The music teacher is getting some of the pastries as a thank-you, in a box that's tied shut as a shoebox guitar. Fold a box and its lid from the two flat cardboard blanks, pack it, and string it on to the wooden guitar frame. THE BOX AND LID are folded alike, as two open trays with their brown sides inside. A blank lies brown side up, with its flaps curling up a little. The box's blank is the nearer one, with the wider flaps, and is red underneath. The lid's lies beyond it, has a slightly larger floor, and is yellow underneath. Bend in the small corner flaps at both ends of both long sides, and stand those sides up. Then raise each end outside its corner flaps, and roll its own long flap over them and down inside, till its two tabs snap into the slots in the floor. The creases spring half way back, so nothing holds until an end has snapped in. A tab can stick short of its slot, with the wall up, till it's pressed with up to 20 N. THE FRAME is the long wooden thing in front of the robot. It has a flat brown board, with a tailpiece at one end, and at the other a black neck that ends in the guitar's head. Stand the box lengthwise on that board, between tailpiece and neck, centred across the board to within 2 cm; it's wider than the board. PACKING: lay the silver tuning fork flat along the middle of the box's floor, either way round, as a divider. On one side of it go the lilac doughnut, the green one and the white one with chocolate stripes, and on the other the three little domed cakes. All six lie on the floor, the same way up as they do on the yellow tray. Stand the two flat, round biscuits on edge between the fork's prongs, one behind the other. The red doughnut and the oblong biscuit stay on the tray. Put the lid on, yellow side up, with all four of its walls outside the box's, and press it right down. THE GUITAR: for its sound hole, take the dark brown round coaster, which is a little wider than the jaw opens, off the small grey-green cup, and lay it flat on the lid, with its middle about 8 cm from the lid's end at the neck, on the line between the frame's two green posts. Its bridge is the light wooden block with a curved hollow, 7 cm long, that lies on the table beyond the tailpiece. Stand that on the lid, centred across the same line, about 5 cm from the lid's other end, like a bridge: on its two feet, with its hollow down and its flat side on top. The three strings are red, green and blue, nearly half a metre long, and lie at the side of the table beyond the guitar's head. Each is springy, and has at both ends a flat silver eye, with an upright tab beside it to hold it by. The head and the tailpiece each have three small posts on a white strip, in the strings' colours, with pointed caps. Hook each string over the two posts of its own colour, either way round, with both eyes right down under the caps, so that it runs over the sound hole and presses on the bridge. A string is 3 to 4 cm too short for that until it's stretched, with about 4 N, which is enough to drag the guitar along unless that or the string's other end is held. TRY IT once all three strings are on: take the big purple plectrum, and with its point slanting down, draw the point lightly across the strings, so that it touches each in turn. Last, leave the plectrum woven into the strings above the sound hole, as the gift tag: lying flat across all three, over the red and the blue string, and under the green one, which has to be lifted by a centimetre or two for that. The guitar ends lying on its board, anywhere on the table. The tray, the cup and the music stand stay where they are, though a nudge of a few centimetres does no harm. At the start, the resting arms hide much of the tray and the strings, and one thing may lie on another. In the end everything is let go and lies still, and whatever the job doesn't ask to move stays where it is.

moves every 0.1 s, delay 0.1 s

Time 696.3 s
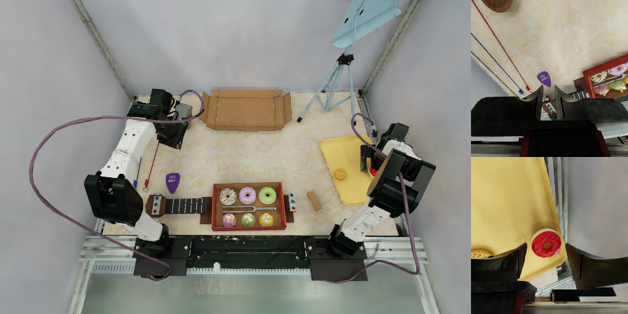C560 R634732365531590531595473485086 L438696373516593534591499459024

R499501498499500500488
R499501498499500500491
R499501498
R499501498
R499501498
R499501498499500500484
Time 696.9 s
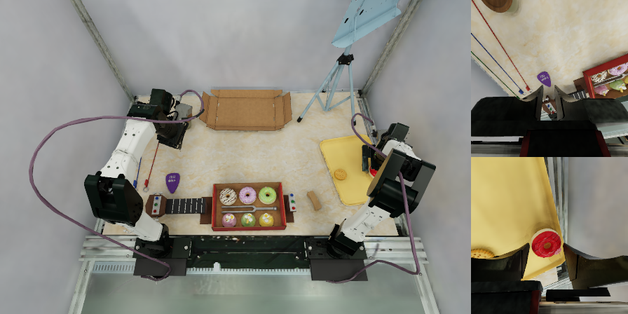C560 R634732365531590531595473485075 L438696373516593534591499459024

R500501498500500500484
R500501498500500500488
hold
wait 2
R499488499
R499475500
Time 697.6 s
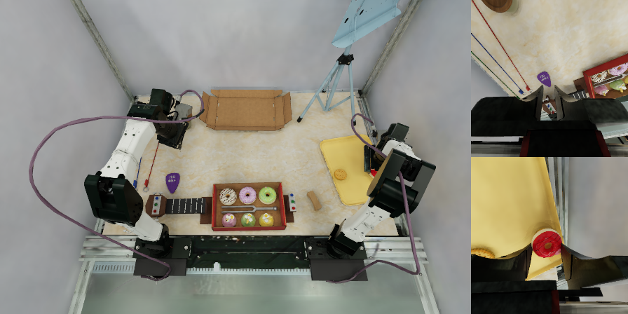C560 R634733365531590531595473485060 L438696373516593534591499459024

R490472512
R482470526
R486474527503501498500
R478482533503501499500
R477491532502503500500
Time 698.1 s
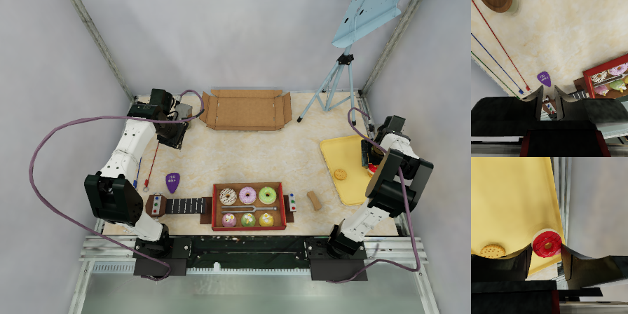C560 R630727369530591530595473488060 L438696373516593534591499459024

R481494529502504500500
R477496534502504500500
R477496534502505500500
R481494531502505499500
R481497530503504499500
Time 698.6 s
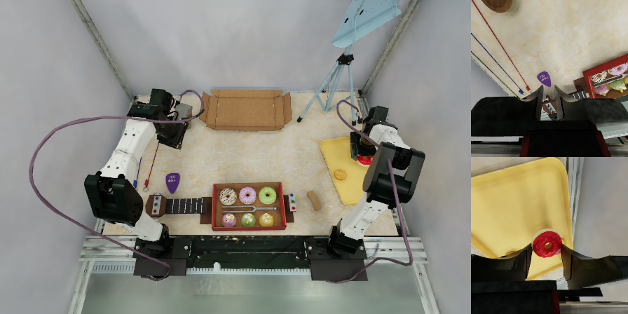C560 R621727379529591530596473488060 L438696373516593534591499459024

R484500525502504499500
R488501522502505499500
R492505518502504499500
R496506513503504499500
R499505511503503499500
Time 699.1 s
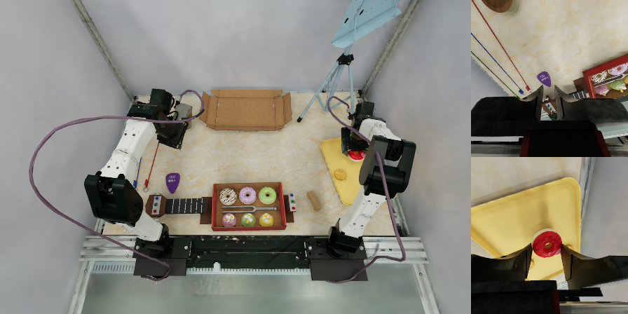C560 R615731385530591528595473488060 L438696373516593534591499459024

R500503512504503499500
R499505510504503499500
R499506509503503499500
R498508507503502499500
R498511506
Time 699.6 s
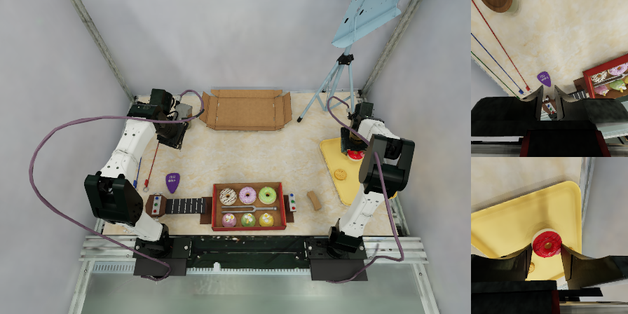C560 R616732386530591530595473486060 L438696373516593534591499459024

R497511504
R498507505
R498504506
R498502506
R498502505
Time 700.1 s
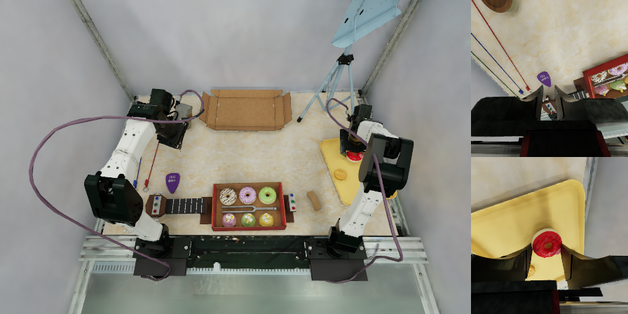C560 R616735386530590530595473486060 L438696373516593534591499459024

R497502505
R497502505
R497502504
R497502504
R497502504
R497502504
R497502504
R498502504
R498502503
hold
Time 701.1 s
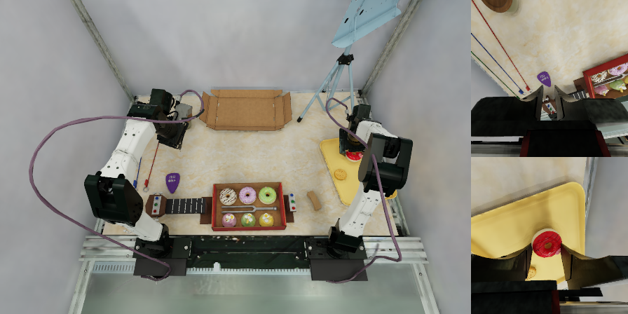C560 R615735387531590530595472485060 L438696373516593534591499459024

hold
hold
hold
R500499500500501500520
R500500500500500500520
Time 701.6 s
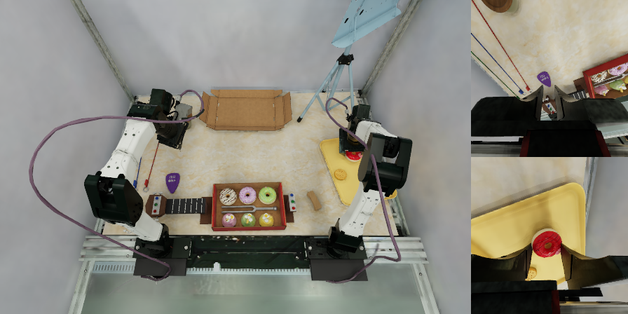C560 R615735387531590531595472485062 L438696373516593534591499459024

R500500500500500500515
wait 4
R496486501
R492473501
R491460500
R492448502
